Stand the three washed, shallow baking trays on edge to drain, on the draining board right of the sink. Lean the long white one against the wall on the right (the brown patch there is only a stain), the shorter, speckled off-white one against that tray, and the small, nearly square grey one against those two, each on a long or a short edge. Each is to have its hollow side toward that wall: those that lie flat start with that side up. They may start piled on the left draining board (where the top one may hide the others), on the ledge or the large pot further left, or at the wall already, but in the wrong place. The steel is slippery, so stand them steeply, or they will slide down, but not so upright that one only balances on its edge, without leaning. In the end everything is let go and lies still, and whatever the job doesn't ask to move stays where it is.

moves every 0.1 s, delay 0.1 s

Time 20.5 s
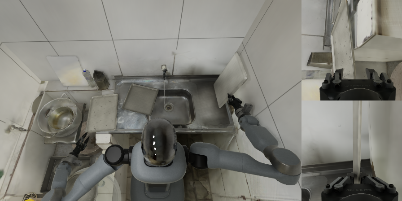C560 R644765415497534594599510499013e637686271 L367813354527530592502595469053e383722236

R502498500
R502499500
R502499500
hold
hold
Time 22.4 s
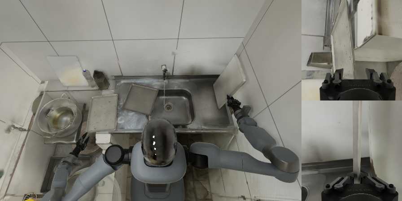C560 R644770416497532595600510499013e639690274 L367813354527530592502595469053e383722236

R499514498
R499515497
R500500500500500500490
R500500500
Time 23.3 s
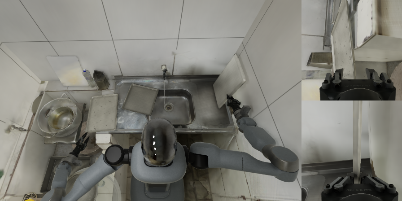C560 R644770417497531595600509500013e640691274 L367814355526529592502595469053e383723237

L507502523506499498500
L507503522505500498500e489512516
L506503523505500499500e487510519
L507504522505500499500
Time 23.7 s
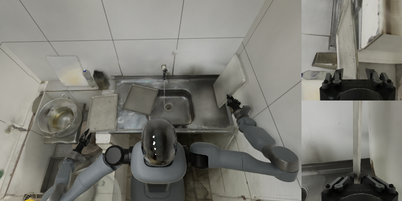C560 R644770417497531595600509500013e640691274 L370814364526521594504597477053e380728240

R500501499500500500540 L504502512503500499460
R500501499500500500540 L500501504501500500460
R500500500500500500540 L498500500500499500460
R500500500501500500536 L500500500500500500475
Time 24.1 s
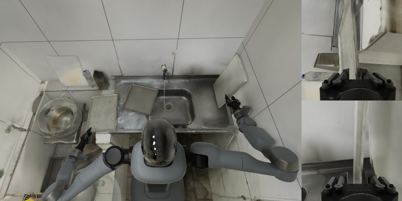C560 R645771417497532595600510500045e640691274 L371815368526518595505598480022e378731244

R500499500501500500523 L500500500500500500481
R499501500500500500513 L500500500500500500481
L500500500500500500481
hold
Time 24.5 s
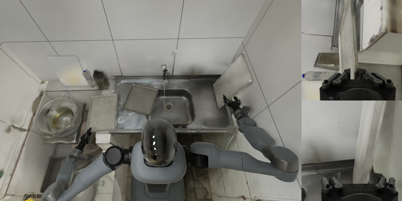C560 R645771417498531595600509499075e640691274 L371815368526518595505598480019e378731244

hold
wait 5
R500499486 L500490499503500500490
R499500472 L500479498507499500490
R500502464 L500474498508499500490
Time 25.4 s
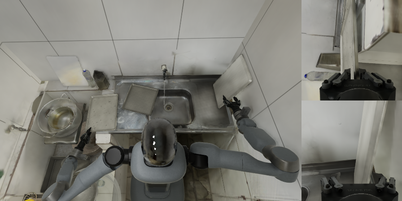C560 R644770413497530595600510500075e638689273 L371812368526515595505598483018e379731243

R499501464 L500474498507499500484e500490498
R490501469502498497500 L501474499508500500485e498489500
R481502474504496494500 L503476499507500500487
R467505481506494492493 L507475501507500500487
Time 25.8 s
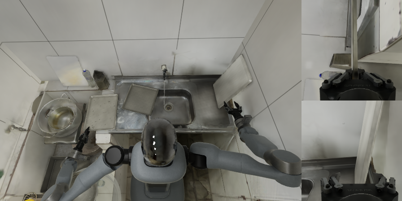C560 R641770401496528596600506503075e634682269 L371803366525506597505600493013e380729241

R459505486508492489493e503510493 L511475500507500500487
R453506488508491489491e506518492 L519479500505501500490
R454502489510491490494 L525482500503501500490
R453503489510491490492 L532486501502502500490
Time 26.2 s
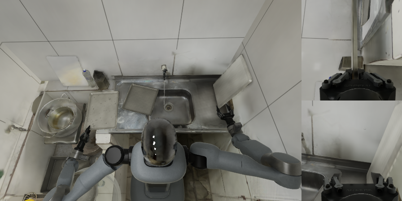C560 R622770394486514598597484516066e636686267 L377795366526500597503600499013e383727237

R454505489509492490494 L535486501502503500490
R455502491509492490492 L535487500502503500490
R455502491509491490494 L535487500502502501490e514502485
R455504492509491489492e508524501 L536488500501502500490e516504483
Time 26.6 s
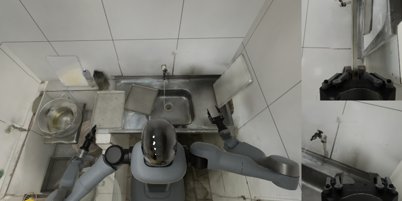C560 R605771390476505597591467525058e638693267 L389793366529500596502600499013e386725234

R456504494509492489494e508526503 L535485502502502500490
R456502496510492490492 L535485503502502500490
R455503497510491489494 L535488502501502500490
R455504499509491489495 L536490503501503500490e511507491
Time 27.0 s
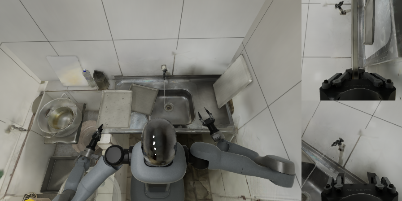C560 R586772387463496593580448530049e642703270 L403790366532501595500600499013e390725229

R455503500509491489500 L536490505502503499490e511511491
R455503502509491489500 L535489507502503499490
R456503503509491489500 L535490508501503499490
R455503504510490488500 L535491509502503499490
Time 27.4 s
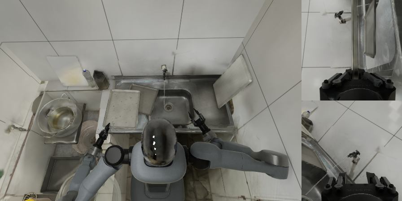C560 R567773387449490586565431531046e645711279 L417788368535501594499600499013e393728227

R456503506510491488500 L536492511502503499490e499513503
R458503509510491488500 L536493512501503499490e498515505
R457502509510491488500 L536492513502503499490
R457502510510491488500 L535492513502503499490
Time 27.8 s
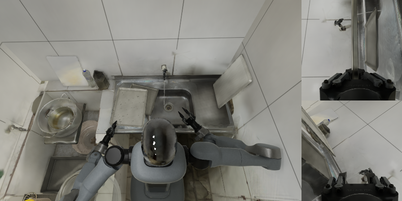C560 R547774389436489576547416527046e646720290 L430788372539501592499600499013e393733228

R456502510510490488500 L534492512501503498490
R457502511510491488500 L531493509501502498490
R458502511510491488500 L529493507
R458503510510491488500 L517494504
